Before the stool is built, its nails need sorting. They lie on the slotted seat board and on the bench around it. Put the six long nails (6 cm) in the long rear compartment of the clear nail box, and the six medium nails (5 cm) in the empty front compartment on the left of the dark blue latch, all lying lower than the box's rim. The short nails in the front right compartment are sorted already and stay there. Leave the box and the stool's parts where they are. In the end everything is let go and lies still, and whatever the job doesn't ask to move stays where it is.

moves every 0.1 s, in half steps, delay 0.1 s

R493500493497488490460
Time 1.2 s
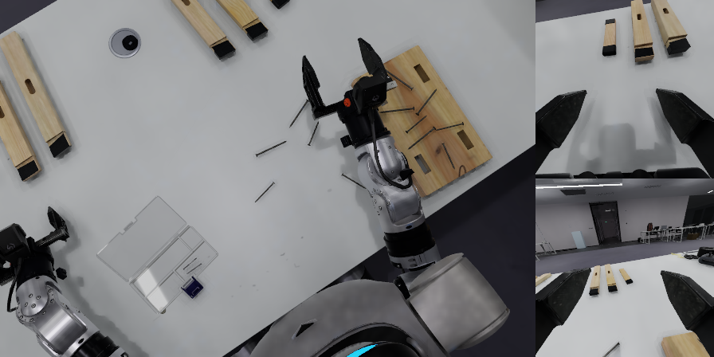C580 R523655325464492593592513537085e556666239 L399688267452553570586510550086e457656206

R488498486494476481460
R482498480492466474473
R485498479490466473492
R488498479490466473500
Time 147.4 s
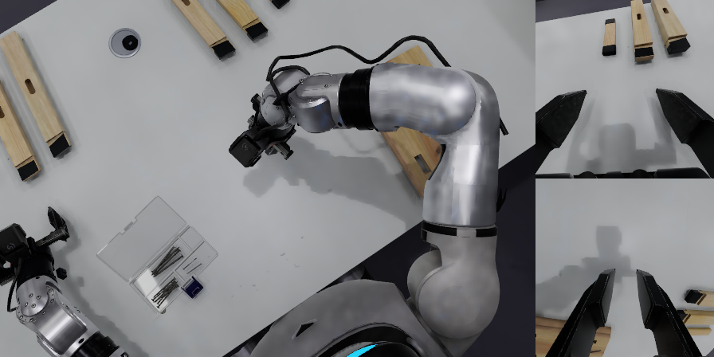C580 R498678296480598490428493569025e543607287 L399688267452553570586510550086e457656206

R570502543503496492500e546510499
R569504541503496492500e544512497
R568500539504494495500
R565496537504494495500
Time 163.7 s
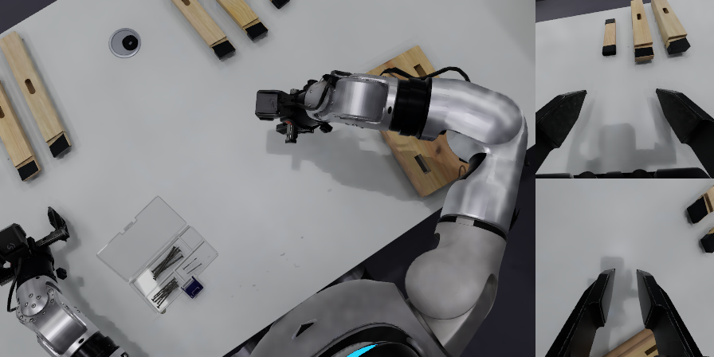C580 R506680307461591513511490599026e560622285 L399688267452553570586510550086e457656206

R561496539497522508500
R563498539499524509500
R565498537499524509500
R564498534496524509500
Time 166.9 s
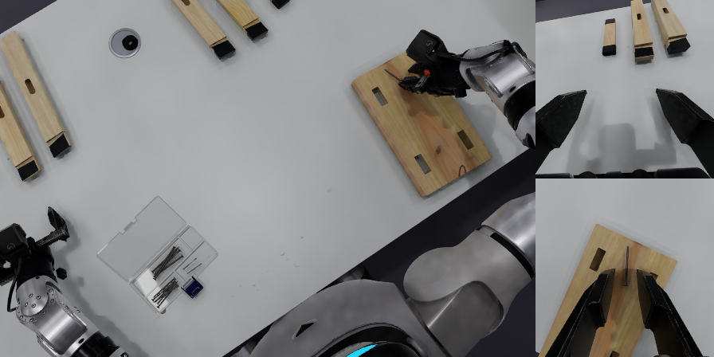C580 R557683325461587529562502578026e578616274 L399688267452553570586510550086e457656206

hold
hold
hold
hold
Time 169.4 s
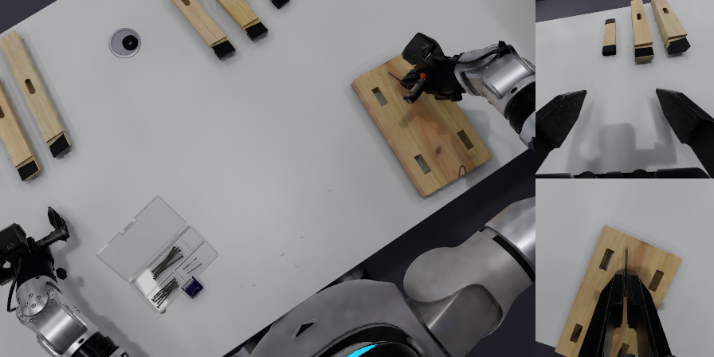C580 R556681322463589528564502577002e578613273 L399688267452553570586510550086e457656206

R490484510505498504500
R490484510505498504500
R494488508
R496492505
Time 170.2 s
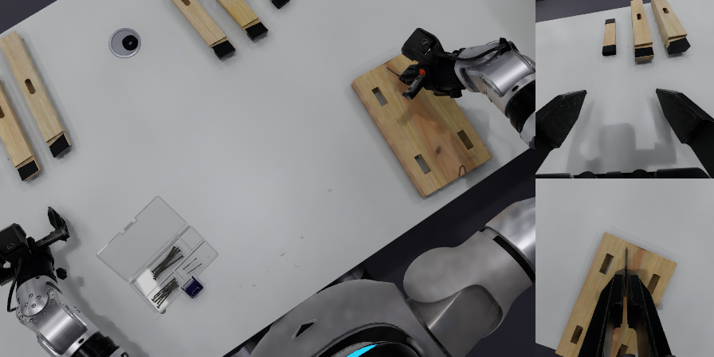C580 R555679324462588530564501577002e578612273 L399688267452553570586510550086e457656206

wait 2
R471498496502492501500
R441496489502482501500
R422496485503476500500
R421498480501474498500
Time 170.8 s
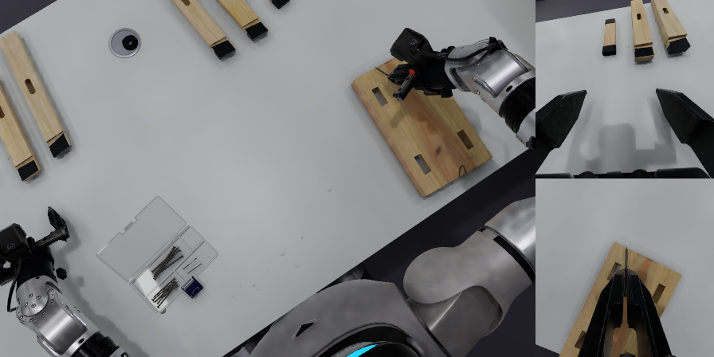C580 R548678323459587528559501581002e577613273 L399688267452553570586510550086e457656206

R422498478502474497500
R423498476502474497500
R423500474504474498500
R424498472503474500500
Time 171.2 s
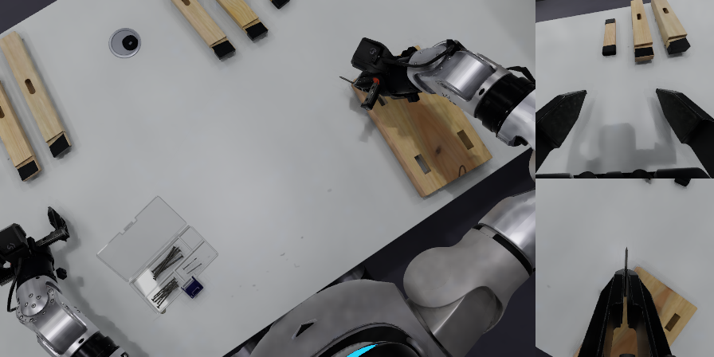C580 R534677319455586523545500589002e575615276 L399688267452553570586510550086e457656206

R422498471503472500500
R422496471504472498500
R425498468504472498500
R427498464504472498500
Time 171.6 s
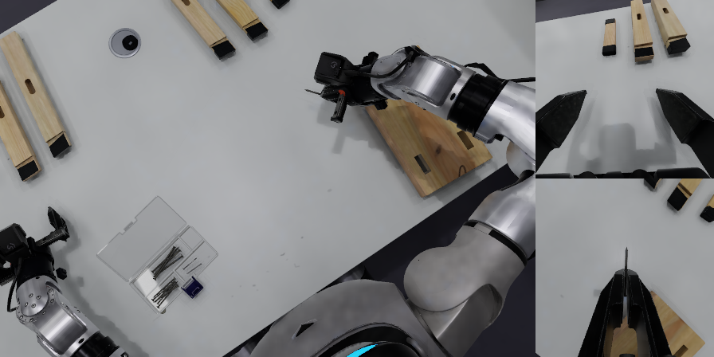C580 R520677315451586517530498595002e571617279 L399688267452553570586510550086e457656206

R427498462506472499500
R428498460506472499500
R430500457504470498500
R431500455504470498500
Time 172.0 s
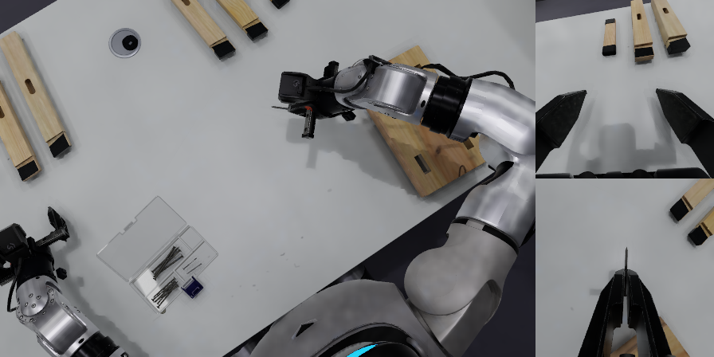C580 R507676308449585510513496599002e565620283 L399688267452553570586510550086e457656206

R434502452504470498500e458526517
R435502450506470499500e455526514
R435496450507472500500
R435494450507472500500
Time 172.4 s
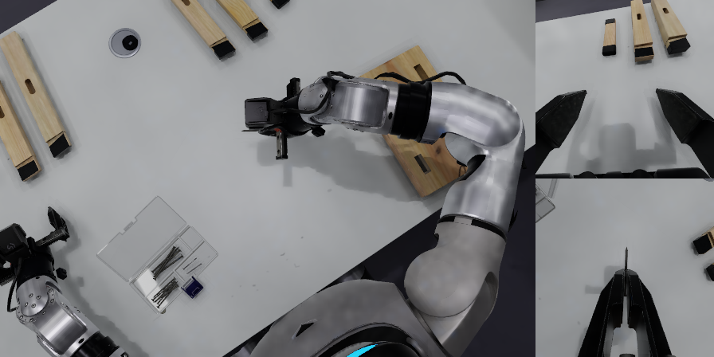C580 R495677300448585502495495600002e558624286 L399688267452553570586510550086e457656206

R436496446507470500500
R441502442506470499500
R444502442506470499500
R445502440506470499500
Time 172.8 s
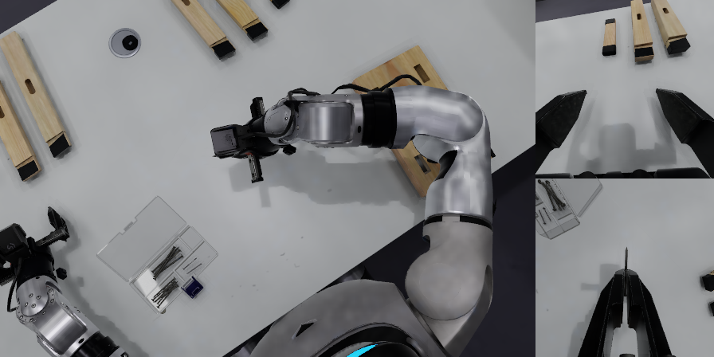C580 R484676290447585495478492597002e549626287 L399688267452553570586510550086e457656206

R447504440506472499500
R449504438506472499500
R451504435506472499500
R451504435507472500500
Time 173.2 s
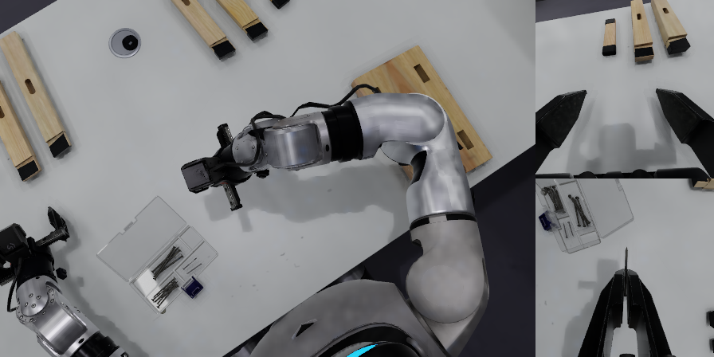C580 R474677279449585487462491592002e539628287 L399688267452553570586510550086e457656206

R454504434507472500500
R454504434507472500500
R458504432507472500500
R459504431507472500500
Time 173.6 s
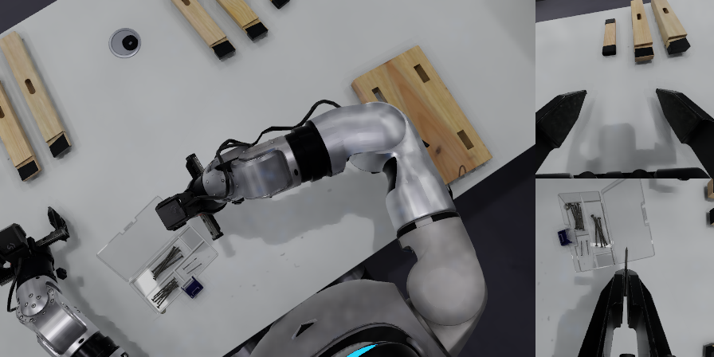C580 R466678267451585481447488584002e529629285 L399688267452553570586510550086e457656206

R474502454504482501500
R478506459504484501500e469510482
R478508459504484501500
R475510452504482501500
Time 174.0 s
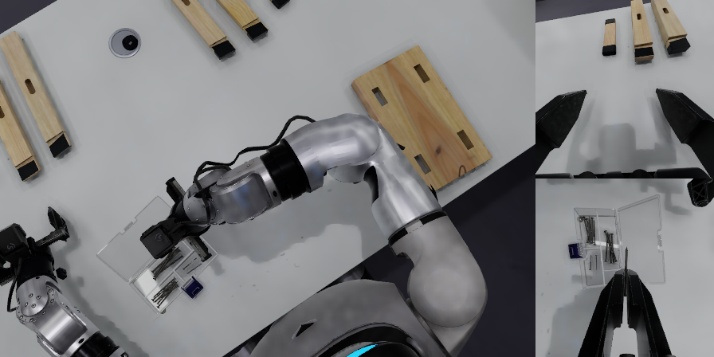C580 R461679259454586477438487577002e522629282 L399688267452553570586510550086e457656206

R483506473506490502500
R488508476503490502500
R488510479503490502500
R489514477503490502500
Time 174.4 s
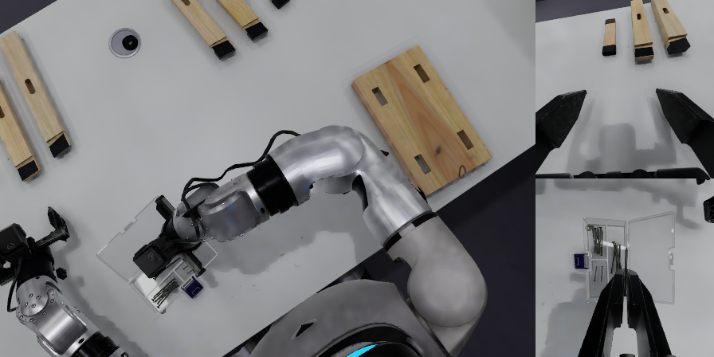C580 R459681254455586475434486574002e519631279 L399688267452553570586510550086e457656206

R492514477502492501500
R492512480502492501500
R491510481502492501500
R492510480503492502500
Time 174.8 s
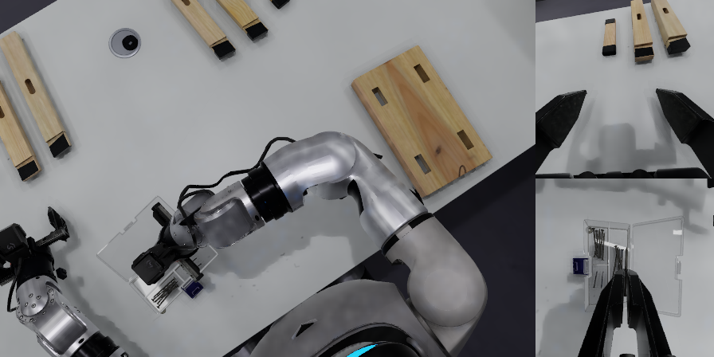C580 R458683252456586475432486572002e517632277 L399688267452553570586510550086e457656206

R494508478502492501500
R495504484502494501500
R497502488
R498500489
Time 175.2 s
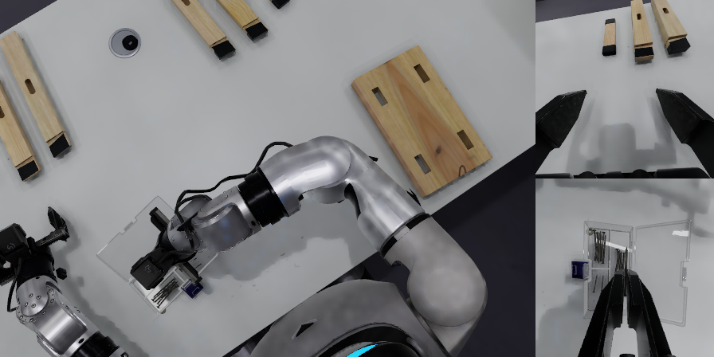C580 R457685251456586474431486571002e516633276 L399688267452553570586510550086e457656206

R498498489
R498498489
R498498489
R500498490
R499498492
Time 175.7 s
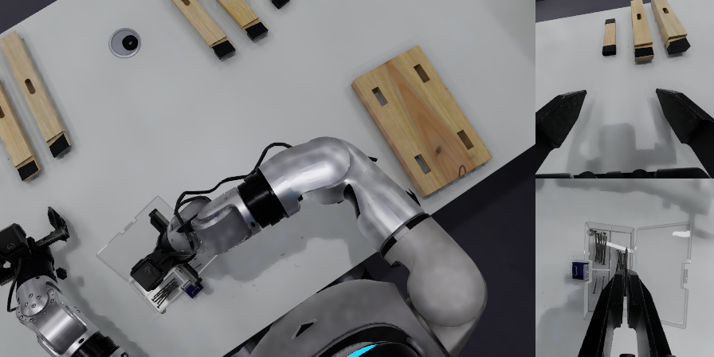C580 R457685250456586474430485570002e516633276 L399688267452553570586510550086e457656206

R498498496
hold
hold
hold
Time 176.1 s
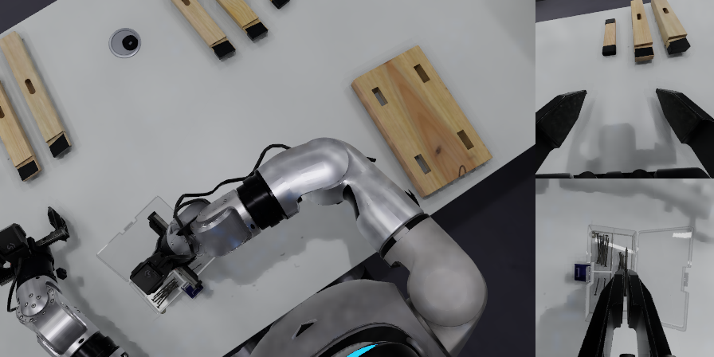C580 R457685249456586473429485569002e516633276 L399688267452553570586510550086e457656206

hold
R500510500
R501518498
R501528498
R501534498
R500526500
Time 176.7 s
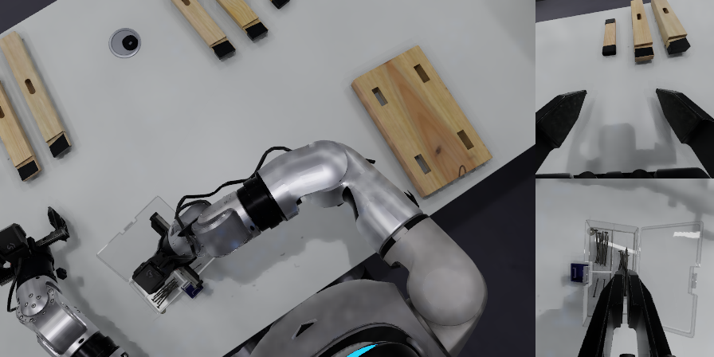C580 R457688249456586474429485569002e516634275 L399688267452553570586510550086e457656206

R500516500
R500506500500500500514
R501504498500500500507
R506476499
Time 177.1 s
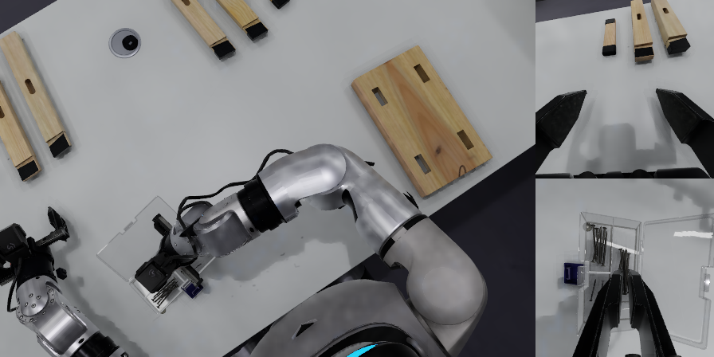C580 R457690249456586474429485569008e516635275 L399688267452553570586510550086e457656206

R510448503
R519432509497502500500
R522432514494504501500
R531444525493508500540
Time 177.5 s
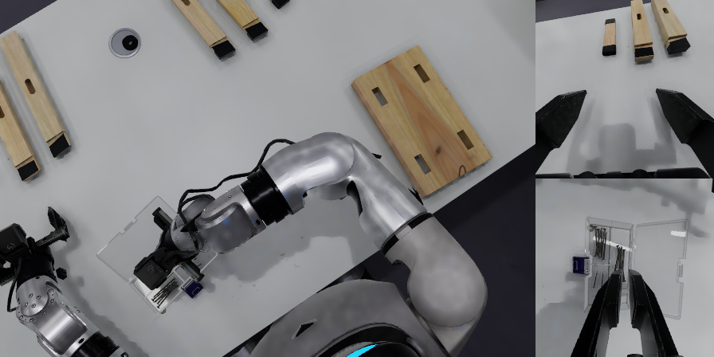C580 R459682252456586476430483569007e518632278 L399688267452553570586510550086e457656206

R538454533493510500540
R545464537494510501540
R546470539494510501540
R548478540494510501532
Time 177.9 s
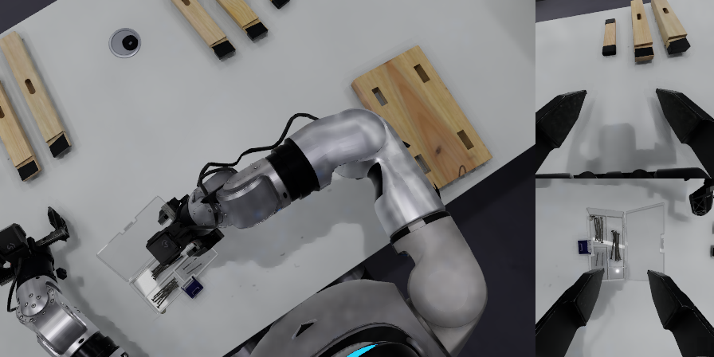C580 R465675260454586478435484575060e526627284 L399688267452553570586510550086e457656206

R547482541492510501516
R547488541492510501500
R544488542493510503500
R544492542493510503500
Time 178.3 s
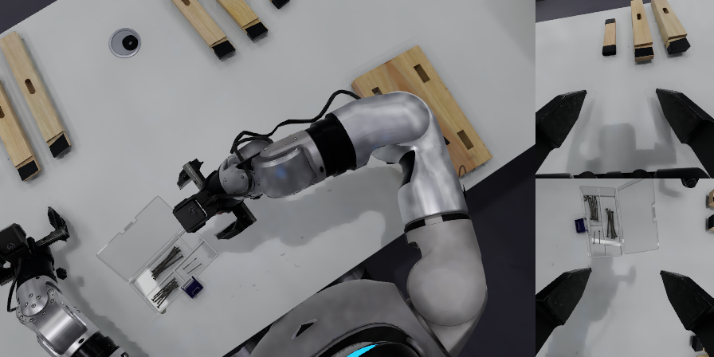C580 R474673270453586480442486580084e537625287 L399688267452553570586510550086e457656206

R545494543495510504500
R546496546495510504500
R545494547496510505500
R544496549495510504500
